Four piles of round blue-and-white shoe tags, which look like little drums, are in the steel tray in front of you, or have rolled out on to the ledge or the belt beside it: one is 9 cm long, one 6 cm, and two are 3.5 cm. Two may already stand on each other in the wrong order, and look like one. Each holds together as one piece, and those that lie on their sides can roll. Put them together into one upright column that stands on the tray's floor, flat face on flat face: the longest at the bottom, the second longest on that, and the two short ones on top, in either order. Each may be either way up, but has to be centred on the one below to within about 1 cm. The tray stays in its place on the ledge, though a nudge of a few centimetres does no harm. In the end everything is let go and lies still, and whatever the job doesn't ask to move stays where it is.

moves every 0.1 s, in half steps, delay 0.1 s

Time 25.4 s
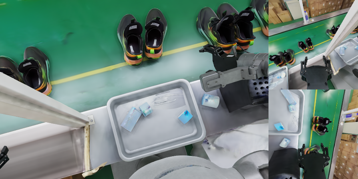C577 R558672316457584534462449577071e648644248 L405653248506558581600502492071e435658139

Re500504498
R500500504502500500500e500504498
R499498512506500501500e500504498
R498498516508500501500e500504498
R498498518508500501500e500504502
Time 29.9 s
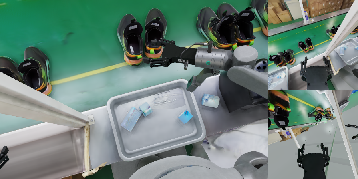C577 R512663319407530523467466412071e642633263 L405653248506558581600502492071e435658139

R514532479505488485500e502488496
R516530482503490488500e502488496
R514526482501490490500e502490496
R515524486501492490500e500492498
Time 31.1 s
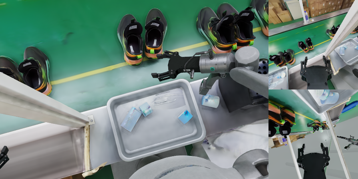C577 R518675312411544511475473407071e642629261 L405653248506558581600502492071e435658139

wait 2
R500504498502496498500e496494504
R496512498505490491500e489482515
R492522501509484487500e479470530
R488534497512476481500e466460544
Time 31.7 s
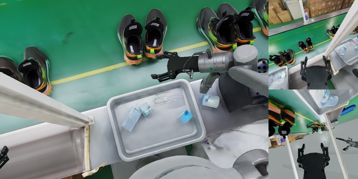C577 R517677312412547507479477405071e640627264 L405653248506558581600502492071e435658139

R481544494514470477500e451452555
R475552486516462474500e436450565
R472562477515452470500e419454572
R467568467515446468500e403460576
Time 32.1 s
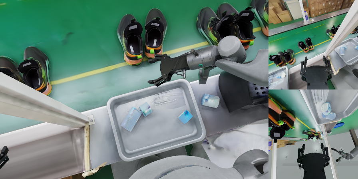C577 R513686309422562492502490401071e629618275 L405653248506558581600502492071e435658139

R462572458513442471500e391470575
R462574445509438471500e382482570
R464574439507438471500e376494563
R463572435507438473500e375506553
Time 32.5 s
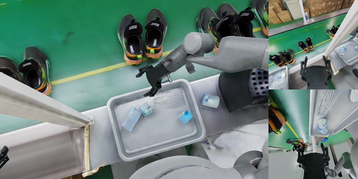C577 R507700300446578469542494410071e607612289 L405653248506558581600502492071e435658139

R467566433506440477500e378516542
R471558433502444480500e386522529
R476550440500452482500e398526520
R477540448501460488500e417524512
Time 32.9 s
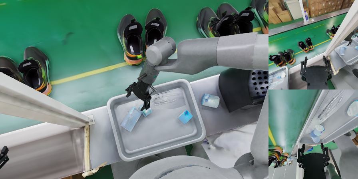C577 R501714285480587455577486438071e583615297 L405653248506558581600502492071e435658139

R482530460501470492500e440520506
R489516475499484494500e464512504
R495506490e486506501
hold
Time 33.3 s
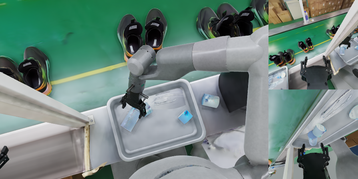C577 R499718279490588453584482449071e573618299 L405653248506558581600502492071e435658139

hold
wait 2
R502510498
R506518497
R508522495
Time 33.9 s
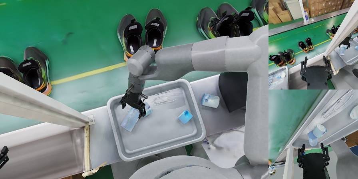C577 R498719279490588453584483449071e572618299 L405653248506558581600502492071e435658139

R508516495
R506516497
R506516499
R506516499
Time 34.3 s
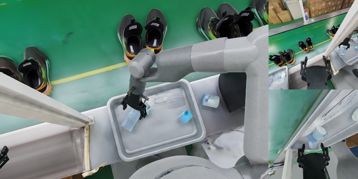C577 R499723279490588453584482449071e572620299 L405653248506558581600502492071e435658139

R504514500
R502514500e509518505
R502510500e511516505
R500508498
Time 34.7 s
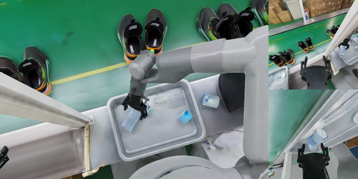C577 R500725278490588453584482449071e573622300 L405653248506558581600502492071e435658139

R502508500
R502508500
R502508500
R502510500
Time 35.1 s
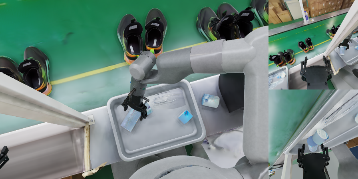C577 R500727278490588453584482449071e573624300 L405653248506558581600502492071e435658139

R502510500
R502508500
R502506500
R502508502
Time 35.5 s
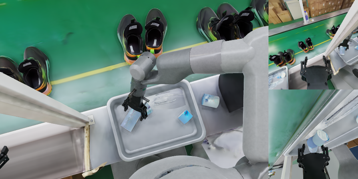C577 R500728278490588453584482449071e573625301 L405653248506558581600502492071e435658139

R502508500e508510503
R502508500e508510503
R502506498
R502506500
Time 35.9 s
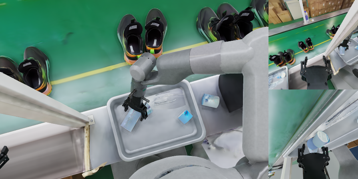C577 R500729278490588453584482449071e573626301 L405653248506558581600502492071e435658139

R502506502
R502506502
R502504502
hold
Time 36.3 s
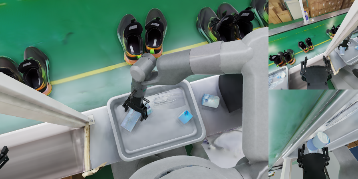C577 R501730278490588453584482449071e573627301 L405653248506558581600502492071e435658139

hold
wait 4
R500502500500500500461
R500502500500500500461
R500500500500500500473
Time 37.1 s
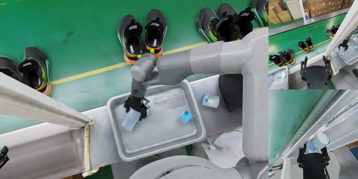C577 R501730278490588453584482449054e573627301 L405653248506558581600502492071e435658139

R500500500500500500485
R500500500500500500485
R500500500500500500485
R498482500
R496464498
R495434490496516502490
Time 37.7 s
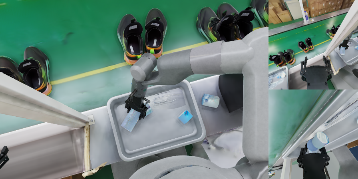C577 R501728278490588453584482449048e576625301 L405653248506558581600502492071e435658139

R496414482490530503490
R500408480486534503490
R500410476486534503490
R501412474488534503490
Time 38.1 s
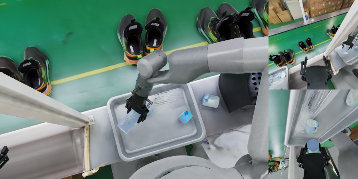C577 R501713274479583449572477434048e585620299 L405653248506558581600502492071e435658139

R503410472488532503490
R502446484492518503490
R500482496
R500496498
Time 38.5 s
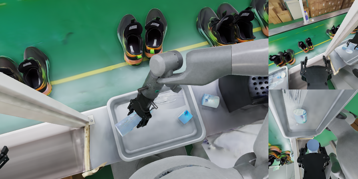C577 R501700270469579448559473424048e595616296 L405653248506558581600502492071e435658139

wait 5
R496498500e500498500
R490496501498506502490e502498500
R480492502496514504490e504498498
R474488503494520505490e508500497
R468484505493524507490e510500497
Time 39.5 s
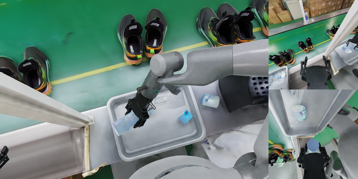C577 R497698270462577449552473419048e596616296 L405653248506558581600502492071e435658139

R465482508493530507490e512500497
R465482514490534505490e514500497
R468482517490538503490e514500495
R470484523488542499490e516498494
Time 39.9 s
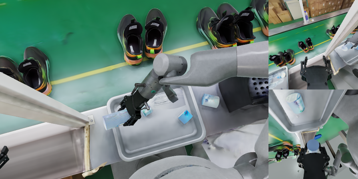C577 R490694272448572454535469412048e598616295 L405653248506558581600502492071e435658139

R478488524488542497490e516500494
R487494529487544493490e518500494
R499498526487544489490e518500494
R509504525486542485490e517500492
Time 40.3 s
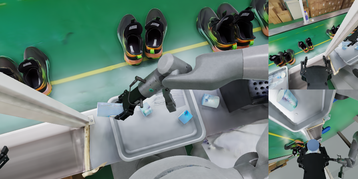C577 R486692277437570466503459409048e602616294 L405653248506558581600502492071e435658139

R518510520484538481490e518500494
R527514513484536479490e518500494
R535518507484534478490e517500492
R542520498483528476490e517500492
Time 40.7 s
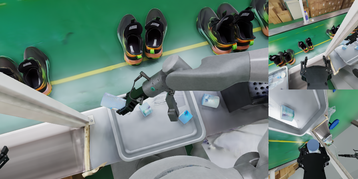C577 R490694281440576476471451418048e605616293 L405653248506558581600502492071e435658139

R547520491485524475490e515500492
R549518485485520475490e515500492
R548516481485516475490e514502495
R544512481486514479490e512502495
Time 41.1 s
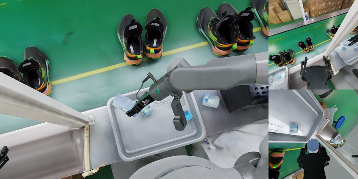C577 R500698279450583476448449431048e608616291 L405653248506558581600502492071e435658139

R538508480488510483490e510502495
R532508483490508485490e508500497
R523504486493504489490e504500498
R513502493497502494490e502500500
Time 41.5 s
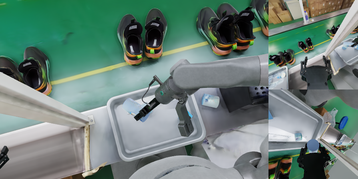C577 R508700275459587472437451439048e610616290 L405653248506558581600502492071e435658139

R506502497e502500500
hold
hold
hold
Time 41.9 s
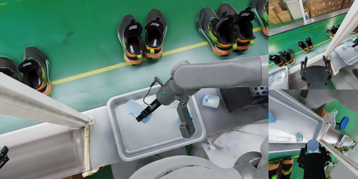C577 R509700274460587472436451440048e611616290 L405653248506558581600502492071e435658139

hold
R500502500498502498490e496500502
R500506496490506497490e494504505
R497514490481514494490e491510509
R498522484473522489490e487516513
R498526480466526485490e483520516
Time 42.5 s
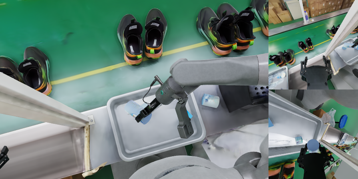C577 R508702272461585465429448453048e609618292 L405653248506558581600502492071e435658139

R496530476460530484490e482524518
R495532474454534480490e480530518
R497534472451536477490e478534518
R497534472449536475490e478536518
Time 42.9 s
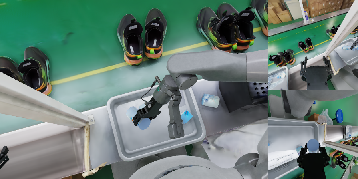C577 R507706268461578451416448485048e606622294 L405653248506558581600502492071e435658139

R495534472449534473490e476538517
R493532475449534471490e476538517
R493528473451532473490e479538514
R494526477453530475490e481538512
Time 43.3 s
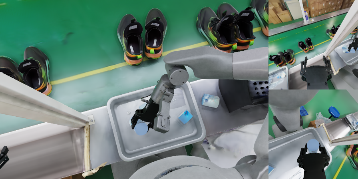C577 R506712262459564434409467524048e602629298 L405653248506558581600502492071e435658139

R494522479457526476490e483536510
R492520483464522479490e485532508
R492514485468518483490e486526505
R495512488477512486490e488520505
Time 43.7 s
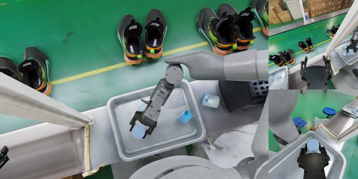C577 R504715258454548425413494549048e599636299 L405653248506558581600502492071e435658139

R497508492487506493490e492514503
R500504496494502499490e496506500
hold
hold
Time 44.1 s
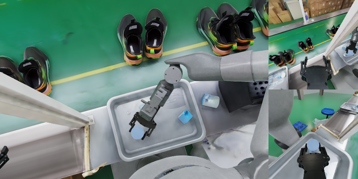C577 R503716258454546424414499552048e598638300 L405653248506558581600502492071e435658139

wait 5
R500502500
R500504500
R500506498498500500490
R500506498
R500506500e508518497
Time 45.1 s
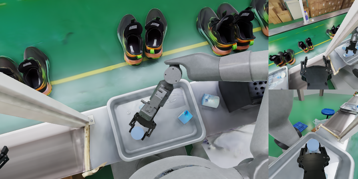C577 R503717258454545423414500552048e597639300 L405653248506558581600502492071e435658139

R500504500e508518497
R498502502
R500504502
R500506504
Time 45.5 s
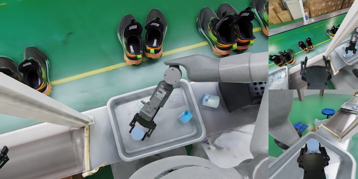C577 R504718257454544423414500551048e598641300 L405653248506558581600502492071e435658139

R500500500
hold
R500498502
R500498502
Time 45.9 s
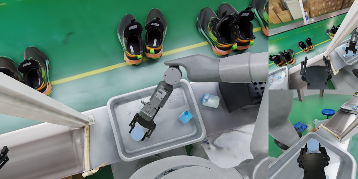C577 R503718257454544423414500552048e598641300 L405653248506558581600502492071e435658139

hold
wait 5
R500500502500500500524
R500500500498500500524
R500500500498500500518
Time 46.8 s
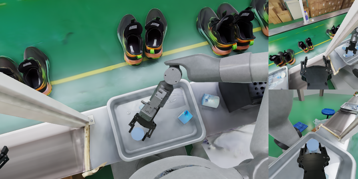C577 R504718257454544423414500552059e598641299 L405653248506558581600502492071e435658139

R500502500500500500505
hold
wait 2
R502482500
R504464500
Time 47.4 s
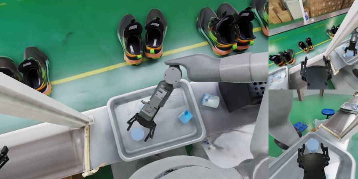C577 R504717257454544423414501552070e600639299 L405653248506558581600502492071e435658139

R515442509505504487500
R526428516510510475500
R532422521511512471500
R538424522511512471500
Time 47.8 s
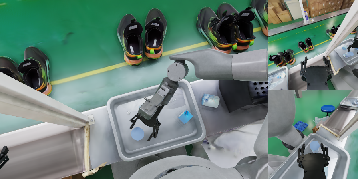C577 R507706259456552427418510556070e604630296 L405653248506558581600502492071e435658139

R543428524511512471500
R545430526511512471500
R545432526513512471500
R545432526513512471500
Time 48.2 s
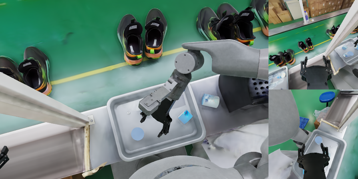C577 R517692263464566434427524564070e612617290 L405653248506558581600502492071e435658139

R526458518508506483500
R507484507
hold
hold
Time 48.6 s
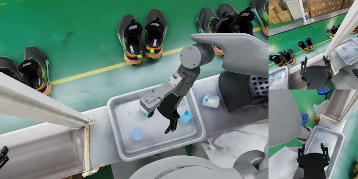C577 R521685266468572439432528568070e615611285 L405653248506558581600502492071e435658139

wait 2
R507508505500502496500e502502500
R522528520503508486500e500504502
R544554542507516471500e500504502
R566574558508524459500e500506502
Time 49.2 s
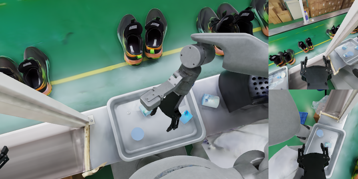C577 R525689269472576441437532571070e615611285 L405653248506558581600502492071e435658139

R589584567511528449500e498506504
R609586569512532442500e498508504
R621582568512534439500e498508504
R631572565514536438500e498508504
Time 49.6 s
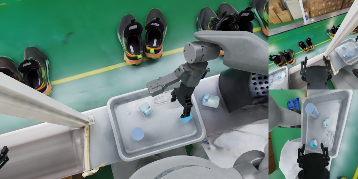C577 R545706283493588453469543585070e615612286 L405653248506558581600502492071e435658139

R632560555514534440500e500508504
R623544546515530446500e500506502
R606532536514526454500e500506502
R581520524511520467500e500504502
